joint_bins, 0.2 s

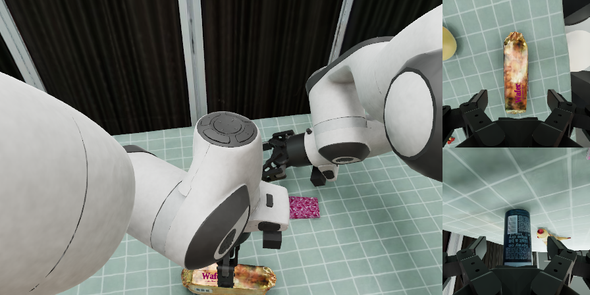R joints 2 38 4 -112 88 133 -7, 624 -64 54, 26 78 -57, -95 32 0, 79. L joints -2 -6 -36 -154 -6 149 18, 333 5 132, 0 0 -100, -100 8 0, 80. Camera 36 5 755, 67 2 -74, 0 -100 -2

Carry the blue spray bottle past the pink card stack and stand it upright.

130 131 130 131 130 131 129 227 128 128 128 128 128 128 128 241
